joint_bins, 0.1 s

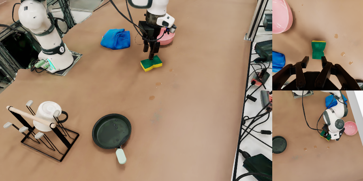R joints 38 23 -22 -116 4 126 -32, 513 140 74, -20 -16 -97, 73 -68 -4, 47. Camera 867 -608 730, -35 56 -75, 91 41 -13

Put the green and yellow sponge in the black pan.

128 140 128 144 127 110 129 245
